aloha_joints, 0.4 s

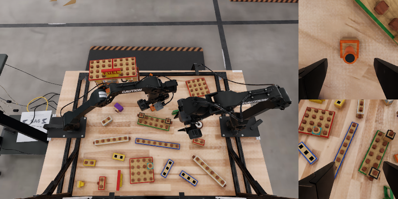R joints 9 76 73 -50 -1 -7, -52 -117 251, -10 58 -80, 97 25 6, 56. L joints 15 142 129 -77 0 77, 124 -3 68, 0 0 -100, -47 88 0, 55. Camera -296 6 1050, 42 1 -91, 0 -100 -1
[0.254, 2.478, 2.246, -1.337, 0.008, 1.342, 0.69, 0.158, 1.330, 1.271, -0.873, -0.010, -0.128, 0.70]

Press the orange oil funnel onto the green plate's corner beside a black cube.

[0.253, 2.484, 2.166, -1.248, 0.008, 1.341, 0.59, 0.158, 1.330, 1.272, -0.873, -0.010, -0.128, 0.70]
